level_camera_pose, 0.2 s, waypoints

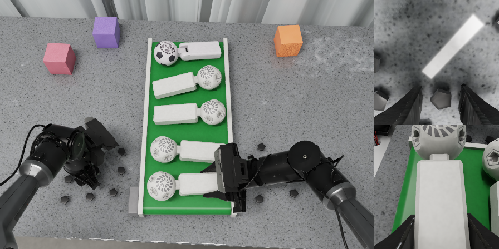R 40 774 219, -77 64 -1, -8 -7 99, 44. L -250 837 265, 1 100 -1, 66 -1 -75, 38. Camera 850, -1 91 42, 100 1 0
R510694305423564499492493599044 L438709316501600499566499425038

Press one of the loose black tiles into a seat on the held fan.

R510686306423563505491480598000 L438708316501600502566500425037
